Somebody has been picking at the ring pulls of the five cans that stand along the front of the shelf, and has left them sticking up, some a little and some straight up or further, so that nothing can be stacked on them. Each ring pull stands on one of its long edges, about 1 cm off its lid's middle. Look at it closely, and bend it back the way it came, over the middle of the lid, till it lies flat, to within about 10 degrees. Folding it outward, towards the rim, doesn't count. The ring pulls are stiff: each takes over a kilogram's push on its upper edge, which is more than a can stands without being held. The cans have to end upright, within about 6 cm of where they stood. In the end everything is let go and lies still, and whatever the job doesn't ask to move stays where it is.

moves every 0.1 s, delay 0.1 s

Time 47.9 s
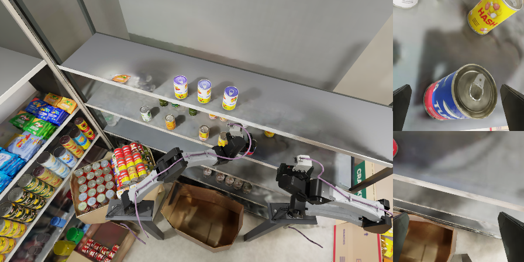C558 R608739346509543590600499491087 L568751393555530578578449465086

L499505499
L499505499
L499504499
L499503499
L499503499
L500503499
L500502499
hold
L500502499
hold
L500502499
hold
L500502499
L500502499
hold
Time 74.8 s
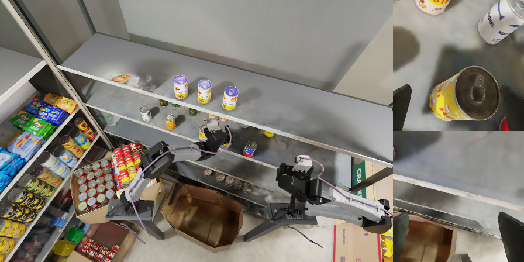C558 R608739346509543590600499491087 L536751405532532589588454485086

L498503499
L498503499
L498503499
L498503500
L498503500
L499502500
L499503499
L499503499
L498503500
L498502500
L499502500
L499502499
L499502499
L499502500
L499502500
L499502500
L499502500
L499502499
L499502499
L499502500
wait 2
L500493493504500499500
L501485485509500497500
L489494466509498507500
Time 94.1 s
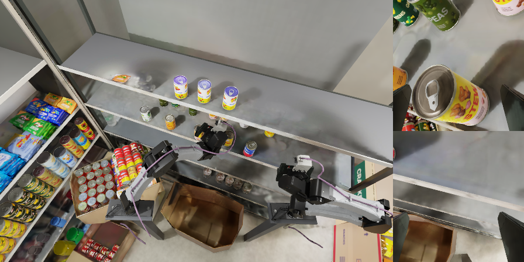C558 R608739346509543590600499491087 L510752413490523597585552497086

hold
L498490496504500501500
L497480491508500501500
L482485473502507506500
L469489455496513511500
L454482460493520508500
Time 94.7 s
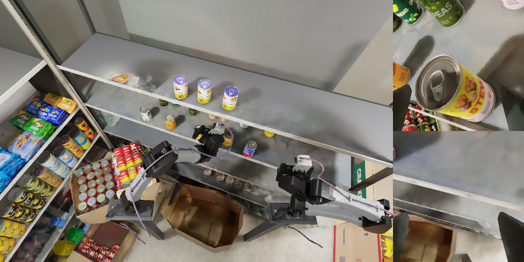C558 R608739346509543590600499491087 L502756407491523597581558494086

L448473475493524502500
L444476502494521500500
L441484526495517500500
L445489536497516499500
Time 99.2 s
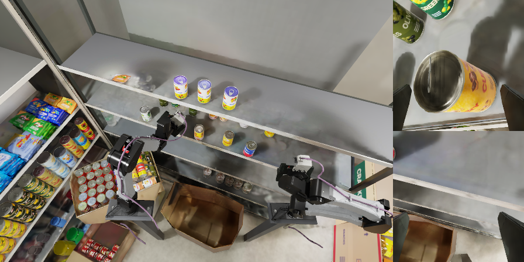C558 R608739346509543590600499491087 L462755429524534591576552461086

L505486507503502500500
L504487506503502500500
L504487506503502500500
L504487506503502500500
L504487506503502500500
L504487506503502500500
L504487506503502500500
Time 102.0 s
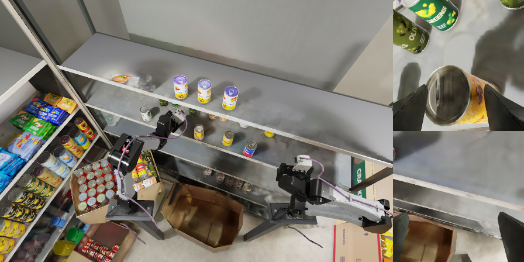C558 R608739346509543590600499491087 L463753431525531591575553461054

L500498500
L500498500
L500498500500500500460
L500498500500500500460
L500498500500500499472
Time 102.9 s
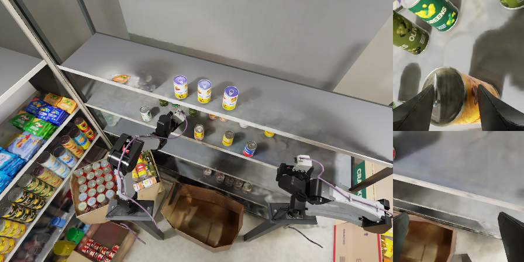C558 R608739346509543590600499491087 L463753431526531591575554460064

L500498500500500499537
L500498500500500499508
L500498500
L500498500
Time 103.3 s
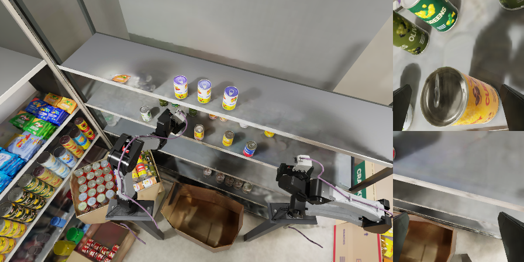C558 R608739346509543590600499491087 L463753431526532591575553460086

L500498500
L500498500
L500498500
L500498500
L500498500
L500498500
hold
L500498500
L500498500
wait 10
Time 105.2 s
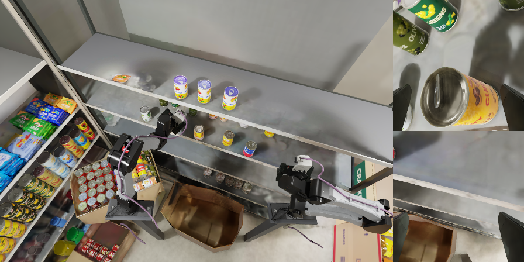C558 R608739346509543590600499491087 L463752431526531591575553460086

hold
hold
hold
L500500500500500501465
L500500500500500501465
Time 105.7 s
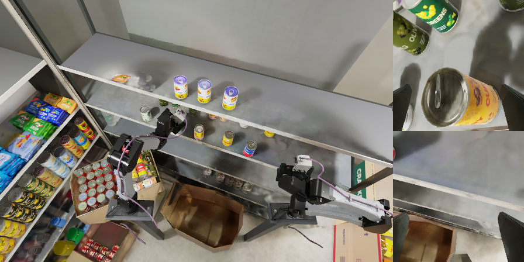C558 R608739346509543590600499491087 L463752431526532591575553460062

L500500500501500500480
hold
hold
hold
L500500500501500500460
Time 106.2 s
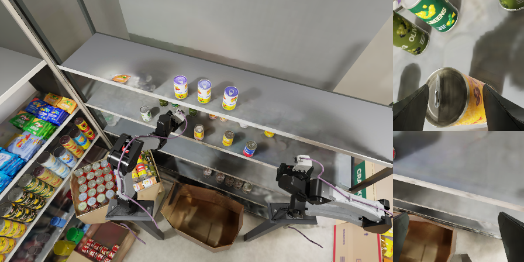C558 R608739346509543590600499491087 L463752431526531591575553461043

L500501499500500501460
L499502499499500501476
L499505498
L499504498
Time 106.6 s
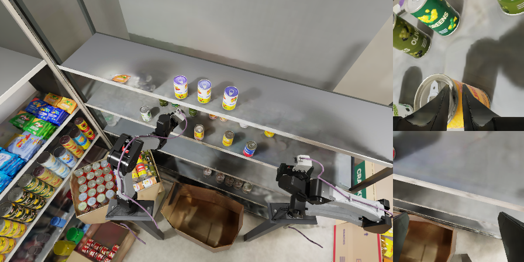C558 R608739346509543590600499491087 L464751432527530592575553461011

L498504498
L498504498
L498504498499499501540
L498504498499499501540
L498504498499499501540
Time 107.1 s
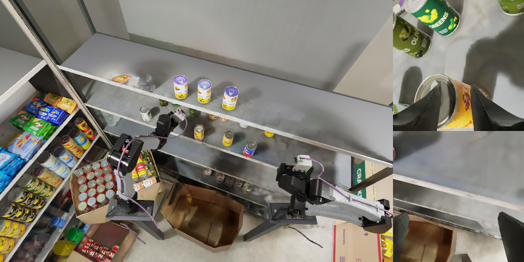C558 R608739346509543590600499491087 L464751432527530592575553461050

L499505498499499501537
L499505498499499501529
L499505498499500501511
L499505498
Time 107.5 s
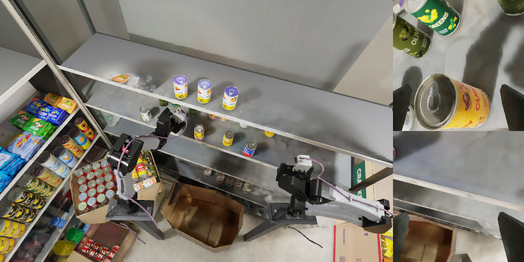C558 R608739346509543590600499491087 L464751432527530592575553461086

L499505498
L498505498
L498505498
L499505498
L498505498
L498504498
L498505498
L499504498
L498505498
L498504498
L498505498
L498505498
L498505498
L499505498
L498505498
L498505498
L498505498
L498505498
L498505498
L499504498
L499504498
L499504498
L499504498
L499504498
L499504498
L499504498
L500503499
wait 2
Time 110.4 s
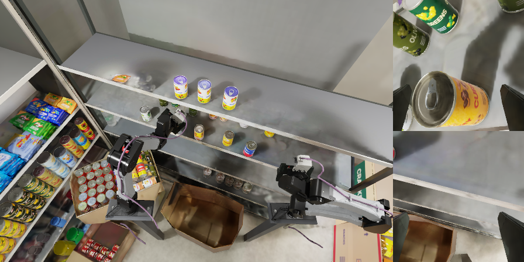C558 R608739346509543590600499491087 L463752431527531591575553460086

hold
L497492497503500499500
L493483494508500498500
L478487480504497494500
L463495470498493490500
L451507473491488481500
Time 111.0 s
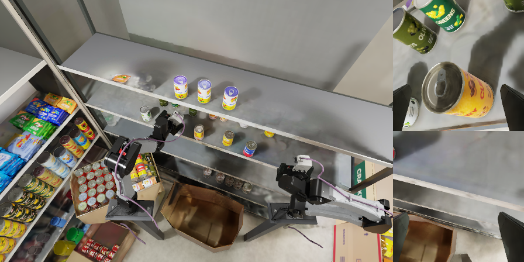C558 R608739346509543590600499491087 L454749424523527594580550466086

L449513481488485473500
L453514490486483467500
L459511494486483463500
L467505504488482461500
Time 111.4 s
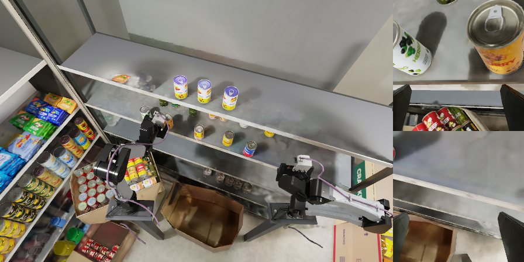C558 R608739346509543590600499491087 L437753421512533594594526479086

L471502511490482460500
L476499522491481459500
L477494532493480459500
L478492534493480460500
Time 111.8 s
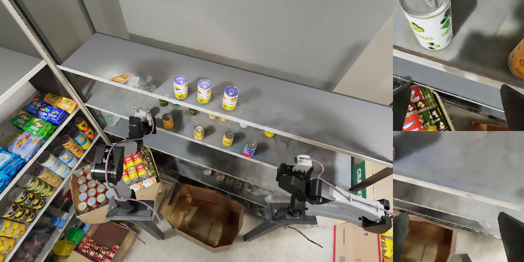C558 R608739346509543590600499491087 L424754425503539592599489501086

L477489532493480460500
L482483533496483465500
L486481535499485470500
L495491529499491480500
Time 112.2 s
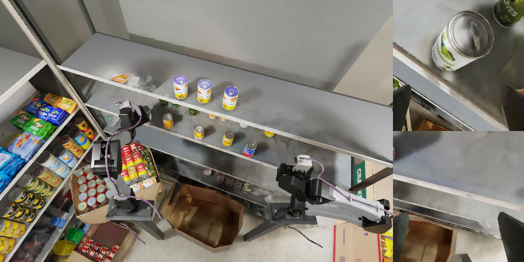C558 R608739346509543590600499491087 L415749433498543590588457523086

L500501522499496487500
L503506514499499492500
L502507509498500495500
L502504508499500496500
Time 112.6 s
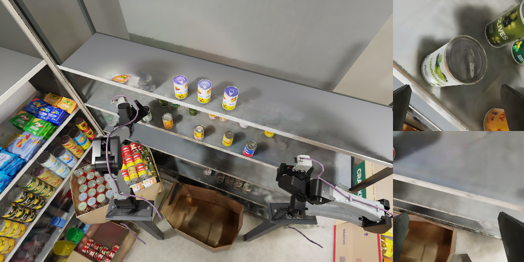C558 R608739346509543590600499491087 L415749437498544590582450527086

L501502508
L501503507
L501503507
L501503507
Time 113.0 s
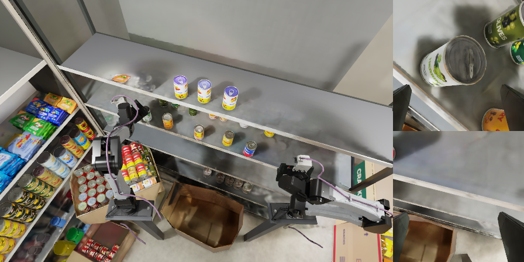C558 R608739346509543590600499491087 L415749437498544590582449527086

L501503507
L500503507
L500504505
L500503503
L501502502
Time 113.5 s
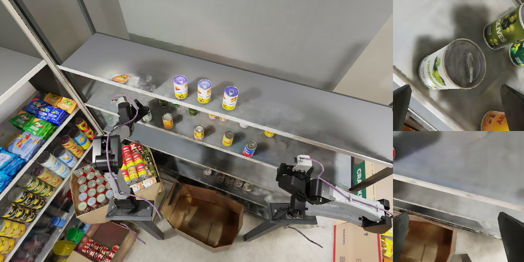C558 R608739346509543590600499491087 L415749438499544590581448527086

L501501502
L501501502
L501501502
L501501502
L501501502
L501501502
L501502502
L500502501
hold
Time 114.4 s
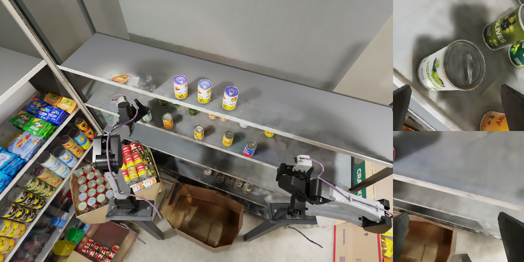C558 R608739346509543590600499491087 L415749439499544590581448527086

hold
hold
L500502503
L499503507
L499505510500498500500
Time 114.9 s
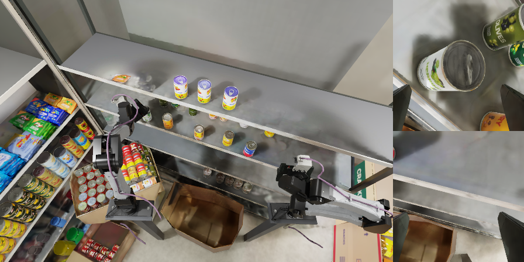C558 R608739346509543590600499491087 L415750440499544590581448527086

L499506512
L498506513500497501500
L499505514501497501500
L499503512501497501500
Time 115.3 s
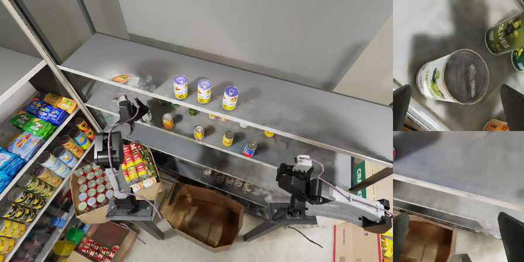C558 R608739346509543590600499491087 L415752444499545589580447528086

L499503511501497501500
L500500509501497501500
L501499506501497501500
L501498504501498501500
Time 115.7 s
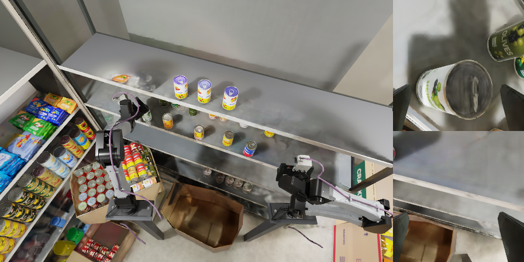C558 R608739346509543590600499491087 L414753446498545589580447529086

L501499502
L501500502
L502501501
L502501501
L502500501
L502500501
L502500501
L502500501
L502500501
hold
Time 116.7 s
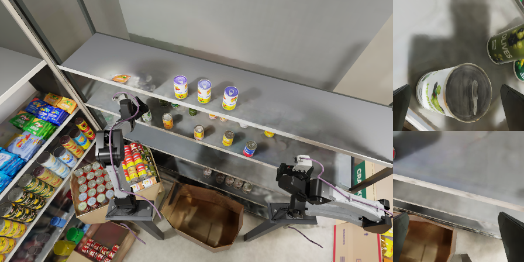C558 R608739346509543590600499491087 L414753446496545589580447530086

hold
L502500501
L502500501
hold
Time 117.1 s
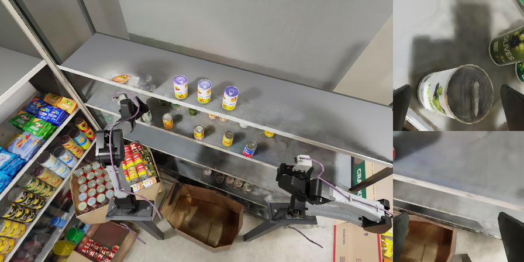C558 R608739346509543590600499491087 L414753447496545589580448531086

hold
hold
hold
L501500500501500500465
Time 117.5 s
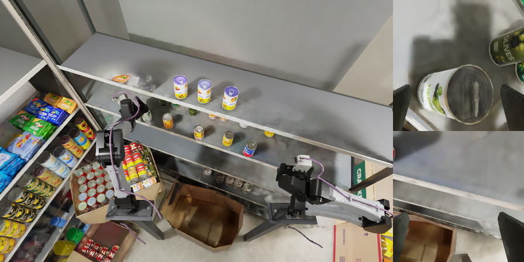C558 R608739346509543590600499491087 L414753447495545589580448530086

L501500500501500500465
L501501499500500500480
L500503498
L500503498
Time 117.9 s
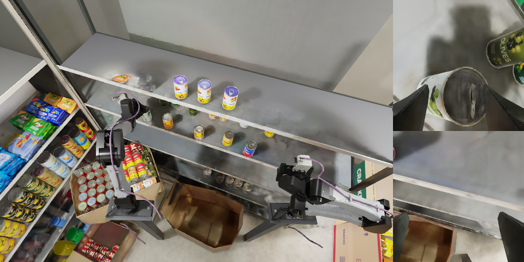C558 R608739346509543590600499491087 L414752447496544590580447529052

L500503498
L500503498499500500460
L500503498499500500460
L500503498499500500476
L501504498498500500495
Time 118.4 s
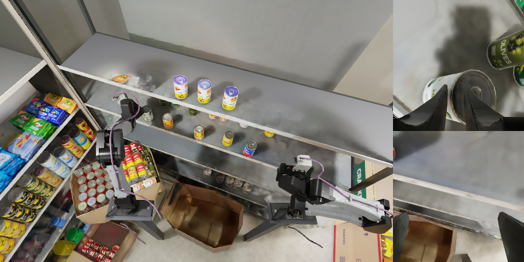C558 R608739346509543590600499491087 L413752447495543590580447530013

L502504498
L502503498
L501503498
L501503498499501500540
L502503498499501500540
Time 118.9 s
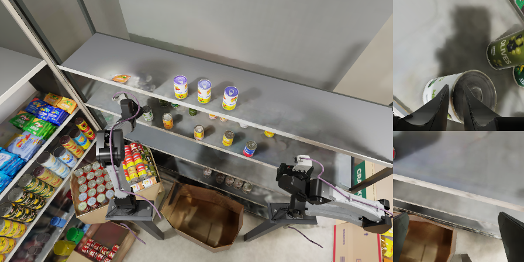C558 R608739346509543590600499491087 L413752447495543590580447530028

L502503498499501500540
L502503498499501500535
L501503498499501500528
L501503498499501500511
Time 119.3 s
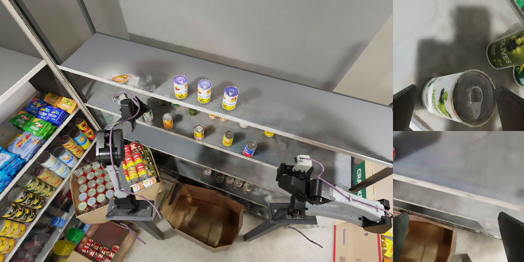C558 R608739346509543590600499491087 L414752447495543590580447530086

L501503498
L501503498
L501503498
L501503498
L501503498
L500503498
L500503498
L500503498
L500503498
L500503498
L500503498
L500503498
L500503498
L500502499
hold
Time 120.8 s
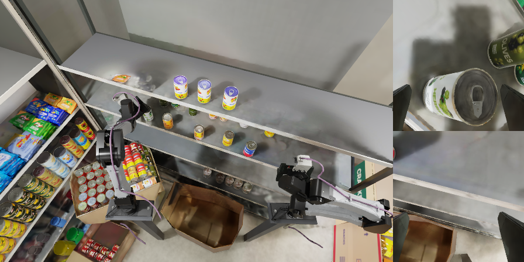C558 R608739346509543590600499491087 L414753447495544590580448530086

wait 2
L503501499499499500500
L506503499
L507502500500497500500
L507502501500496500500
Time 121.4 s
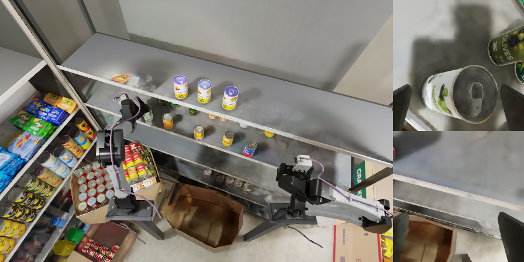C558 R608739346509543590600499491087 L416754447496545589580448530086

L503502501501496500500
L500501501501495499500
L498500501501496499500
L498499502501496499500
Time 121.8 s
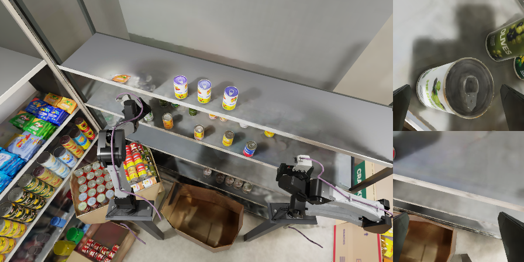C558 R608739346509543590600499491087 L417755446495545589580449531086

L497498503501496500500
L498498503501496500500
L498498503501497500500
L498498503501497499500
